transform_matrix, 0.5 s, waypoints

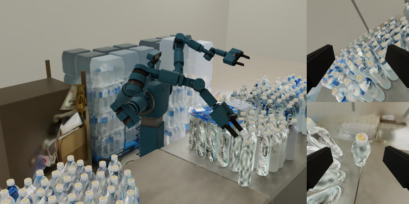R 660 -469 277, 73 -8 -68, -11 -99 -1, 72. L 528 571 397, 93 -34 -15, -36 -76 -54, 72. Base. Camera 872 -2018 984, -37 86 -34, 92 39 0
right matrix: 0.678 -0.115 0.726 0.660 -0.085 -0.993 -0.077 -0.469 0.730 -0.009 -0.683 0.277; gripper: 0.072
left matrix: -0.074 -0.365 0.928 0.528 -0.556 -0.758 -0.342 0.571 0.828 -0.541 -0.147 0.397; gripper: 0.072
base: 0.000 0.000 0.000

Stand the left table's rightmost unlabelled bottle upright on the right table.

right matrix: 0.677 -0.114 0.727 0.702 -0.077 -0.994 -0.083 -0.482 0.732 0.000 -0.681 0.250; gripper: 0.065
left matrix: -0.074 -0.364 0.928 0.528 -0.556 -0.758 -0.342 0.571 0.828 -0.541 -0.147 0.397
